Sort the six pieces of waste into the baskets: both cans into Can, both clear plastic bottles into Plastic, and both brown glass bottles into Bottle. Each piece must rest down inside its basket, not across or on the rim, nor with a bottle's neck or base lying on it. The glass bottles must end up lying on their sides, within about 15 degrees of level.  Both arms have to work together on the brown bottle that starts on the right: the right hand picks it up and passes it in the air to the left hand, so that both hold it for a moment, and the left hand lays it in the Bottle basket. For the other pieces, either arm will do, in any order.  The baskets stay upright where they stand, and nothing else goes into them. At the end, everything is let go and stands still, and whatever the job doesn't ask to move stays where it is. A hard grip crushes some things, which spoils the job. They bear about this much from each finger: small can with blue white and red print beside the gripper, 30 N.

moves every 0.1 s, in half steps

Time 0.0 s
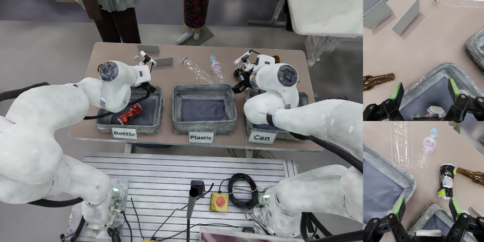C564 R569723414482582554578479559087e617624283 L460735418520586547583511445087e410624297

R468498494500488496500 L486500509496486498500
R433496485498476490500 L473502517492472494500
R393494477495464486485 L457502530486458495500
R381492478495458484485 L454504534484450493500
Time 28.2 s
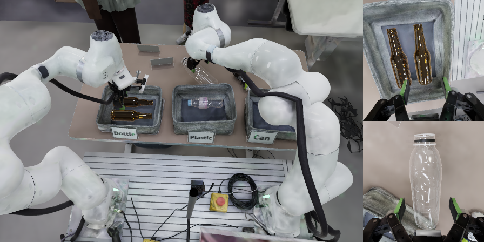C564 R524742447500600499576500565087e586651347 L439725386499599489495489401066e390627289

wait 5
R500528498
R500554496500502500500
R500564500
R500550502
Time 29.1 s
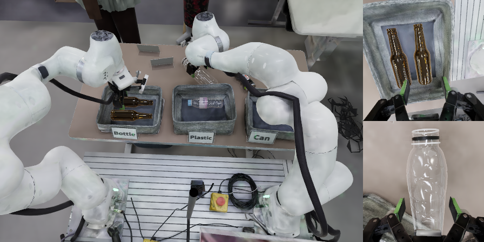C564 R524752446500600499576501565087e585653349 L439725386499599489495489401066e390627289

R500528502
R500524500
R500518502502500500463
R500512502502500500463
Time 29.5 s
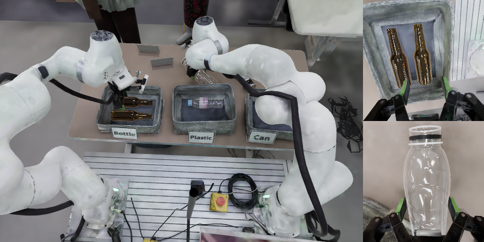C564 R524756446500600499576501565078e585654349 L439725386499599489495489401066e390627289

R500504500502500500467
R500502500500500500477
R502502500500500500480
R502502500500500500480
R506470504500500500480
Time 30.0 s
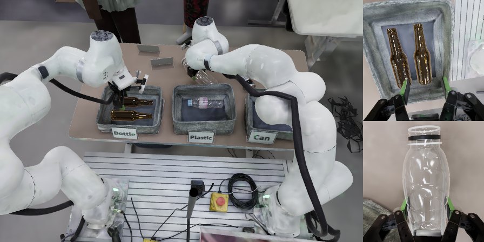C564 R524755446500600500576500565071e585654349 L439725386499599489495489401066e390627289

R510438508
R510390506
R504372502
R501380472494484502490
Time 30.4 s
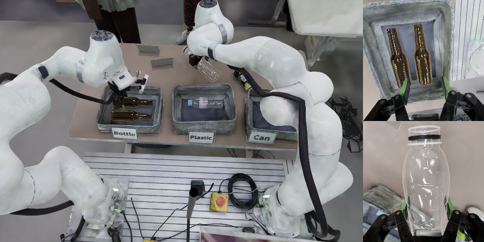C564 R525733447499600500575501566071e588648345 L439725386499599489495489401066e390627289

R504394448488470505490
R508442406486462507490
R510478379484456507490
R509508361484454507490
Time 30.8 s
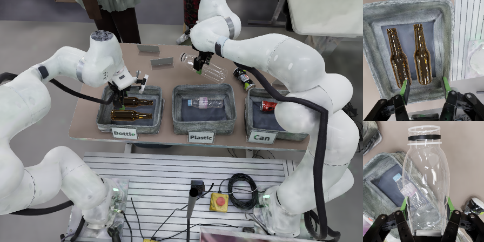C564 R526722426497599488551512585071e593638335 L439725386499599489495489401066e390627289

R508502369486454509490
R512498371484456509490
R512500369484456507490
R508500381486458507490
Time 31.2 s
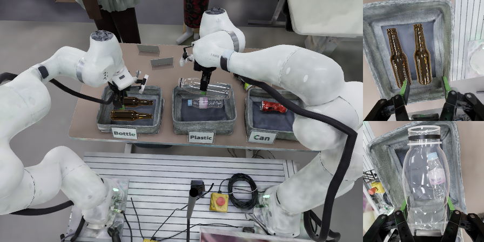C564 R528722398498597476519524595071e599630321 L439725386499599489495489401066e390627289

R509500391488462507490
R508500420490472506490
R505500440492480504490
R503500474496490502490
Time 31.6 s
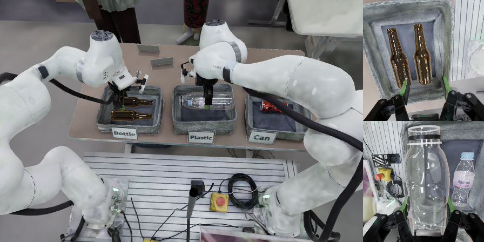C564 R529722383500595469500531595071e601627313 L439725386499599489495489401066e390627289

R502500492
hold
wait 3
R504524498
R508550496500496500490
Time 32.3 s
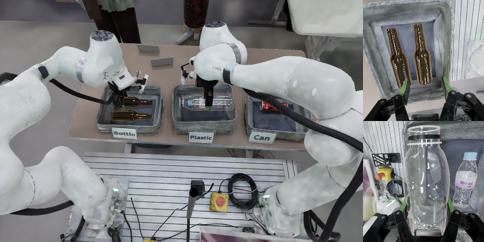C564 R530725382500595469499531595071e601627313 L439725386499599489495489401066e390627289

R508578498
R502584502
R498586502
R498584500
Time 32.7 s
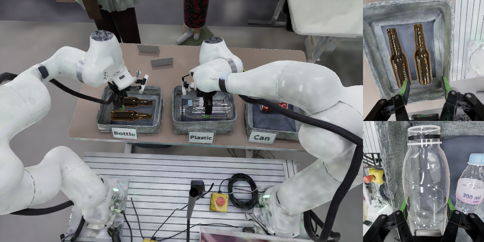C564 R530742382500595468498532595071e599629318 L439725386499599489495489401066e390627289

R498568500
R498552500
R500532500
R500524500
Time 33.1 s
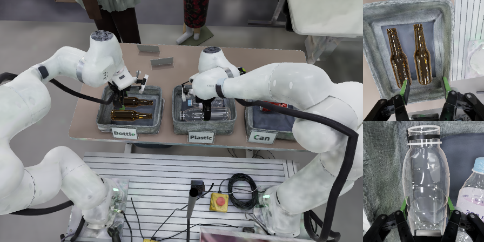C564 R530752382500595469498531595071e597631322 L439725386499599489495489401066e390627289

R500516502502500500514
R498512502500500500513
R500506500500500500513
R500502500500500500505
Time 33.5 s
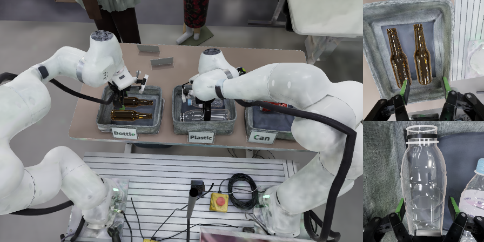C564 R530754382500595469498531595084e597631322 L439725386499599489495489401066e390627289

R498472508
R499444516
R501404516
R503388512
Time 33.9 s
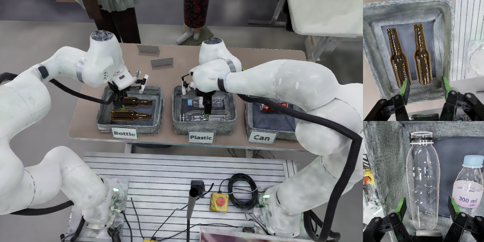C564 R530740385500595470498530595083e599629319 L439725386499599489495489401066e390627289

R523394521502512494493
R544410536504526490493
R573452557505534488495
R585478568505540488500
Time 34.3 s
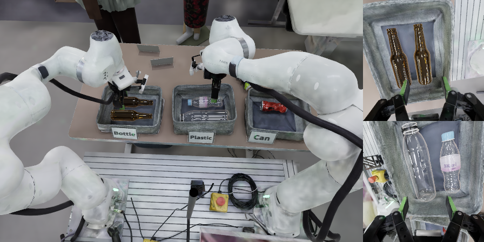C564 R541724394500596473520526594076e603627315 L439725386499599489495489401066e390627289

R592498574507540486500
R590500574507540486500
R584502574509540486500
R588504576509540488500
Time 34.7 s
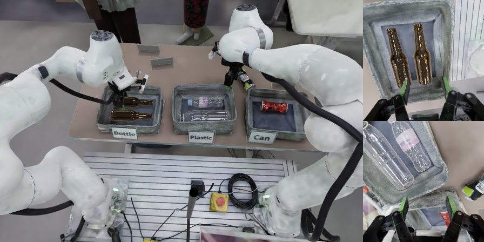C564 R561724410503598479551517584076e605628319 L439725386499599489495489401066e390627289

R588510574507540488500
R586516574507540488500
R580538572507540486500
R577552566507540486500
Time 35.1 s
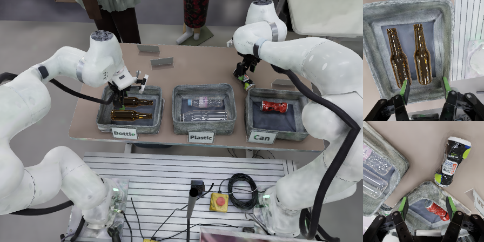C564 R579729426506598483576507565076e607630325 L439725386499599489495489401066e390627289

R558568547507532488500
R544570534506526490500
R521558511504514494500
R510546502
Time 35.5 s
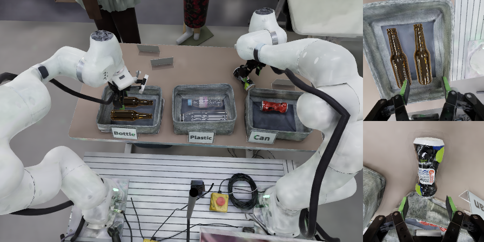C564 R587742431509598485585500553076e607634332 L439725386499599489495489401066e390627289

R502522496
R502506498
hold
hold
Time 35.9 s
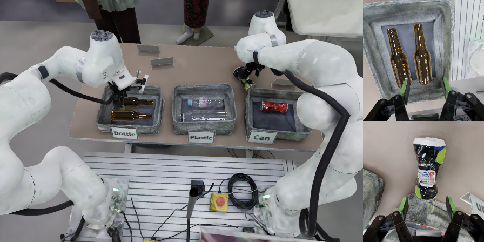C564 R587744431509599485585500553076e607634332 L439725386499599489495489401066e390627289

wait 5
R502524494500506500500
R505550488500512500500
R505560488500506502500
R502548492
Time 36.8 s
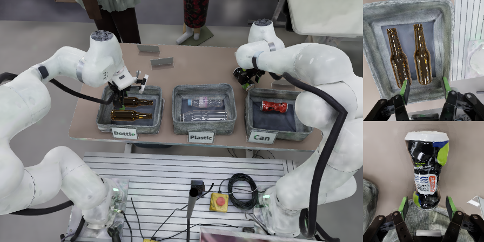C564 R589752429509598484587500549076e607635334 L439725386499599489495489401066e390627289

R500528496
R500522498
R500516500500500500482
R500510502500500500482
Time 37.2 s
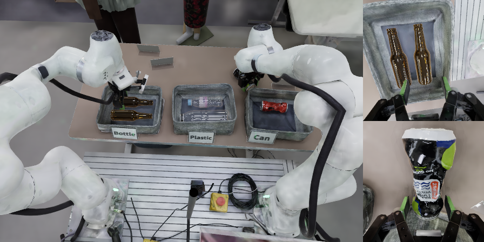C564 R589757428509598484587500549067e607635335 L439725386499599489495489401066e390627289

R500504502502500500485
R500502502502500502495
hold
hold
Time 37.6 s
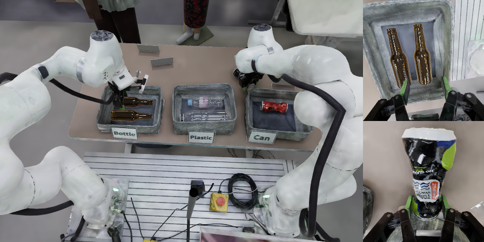C564 R589757428508598485587500549058e607635334 L439725386499599489495489401066e390627289

R498470502
R496438504
R498392502
R500376498
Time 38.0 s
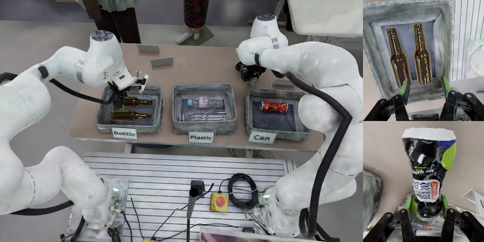C564 R589742429508599485587500549058e608632328 L439725386499599489495489401066e390627289

R525392469498480500500
R551416441498462500500
R578460414500454500500
R584484406502450500500
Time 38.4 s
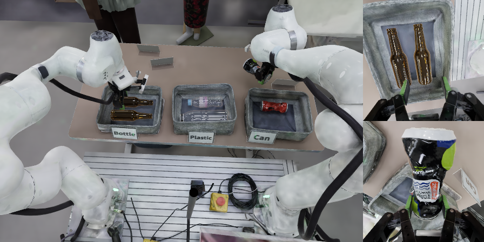C564 R600726416512598487570501572058e612626311 L439725386499599489495489401066e390627289

R586504406502450500500
R584502408502450500500
R586502408502450502500
R586506406502448502500
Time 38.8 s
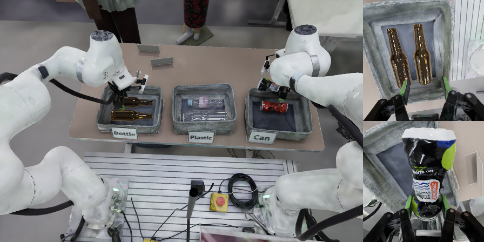C564 R618727396516598493538501593058e618624288 L439725386499599489495489401066e390627289

R578514414502454500500
R570516425502458500500
R550514448502468500500
R538514460502478500500
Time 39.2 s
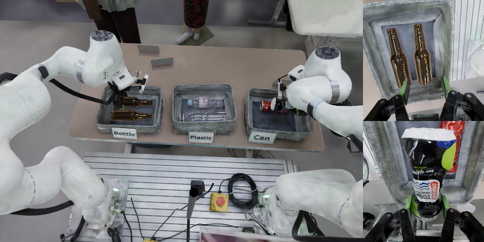C564 R631730381517599498511500599058e622627269 L439725386499599489495489401066e390627289

R517506483500488500500
R506502496
R500496506
R500500502
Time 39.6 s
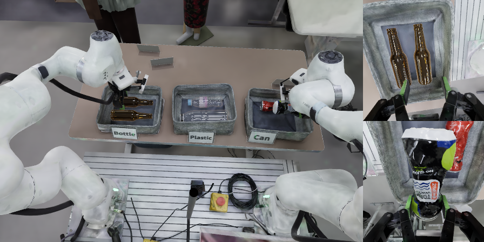C564 R633730380517599499507500600058e622628266 L439725386499599489495489401066e390627289

hold
hold
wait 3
R500528502
R502556502
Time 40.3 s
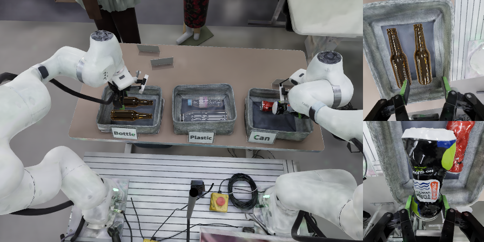C564 R632734380517599498507501600058e622627269 L439725386499599489495489401066e390627289

R502586504
R504590504
R504572502
R504556502
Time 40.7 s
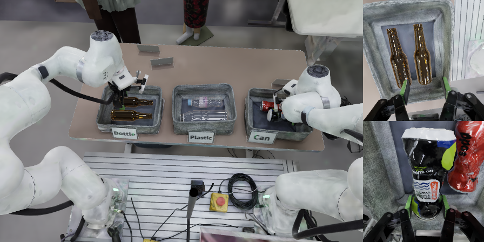C564 R633749380517599498507501600058e621625279 L439725386499599489495489401066e390627289

R504534502
R502526502
R502516502502500498513
R502510500502500498513
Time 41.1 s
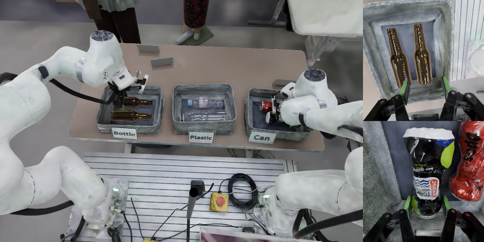C564 R633755380517599498507500600065e621624283 L439725386499599489495489401066e390627289

R502506500502500500510
hold
R496468500
R490436500
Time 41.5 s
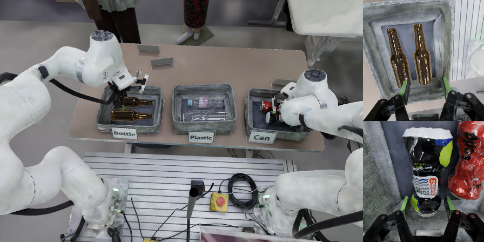C564 R633752381517599499507499600071e621624281 L439725386499599489495489401066e390627289

R488392497
R490376494
R496392496
R498414498
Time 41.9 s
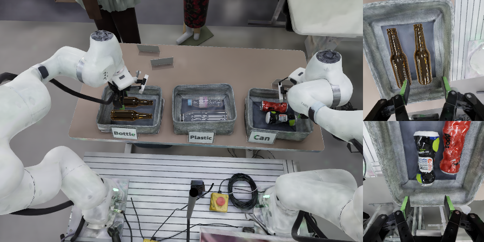C564 R631729381517599500507499600071e622628267 L439725386499599489495489401066e390627289

R500464498
R498490498
R500506496
hold
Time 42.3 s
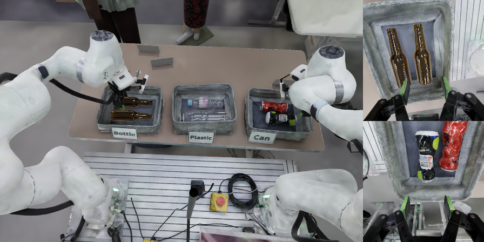C564 R631726381517599499507500600071e622628265 L439725386499599489495489401066e390627289

hold
hold
hold
hold
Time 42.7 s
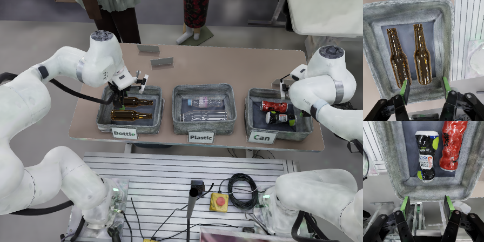C564 R631726381517599499507500600071e622628265 L439725386499599489495489401066e390627289

hold
hold
hold
hold
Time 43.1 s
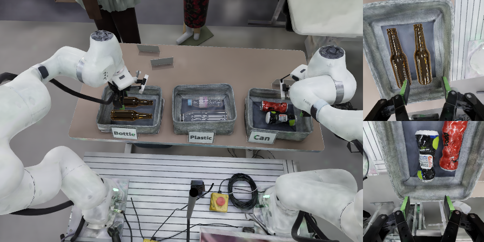C564 R631726381517599499507500600071e622628265 L439725386499599489495489401066e390627289

hold
hold
hold
hold
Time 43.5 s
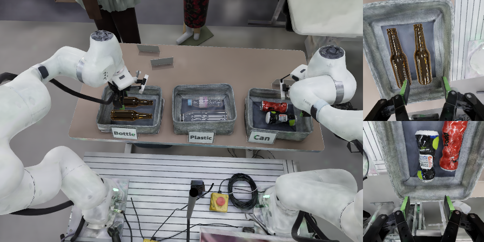C564 R631726380517599499507500600071e622628265 L439725386499599489495489401066e390627289

done
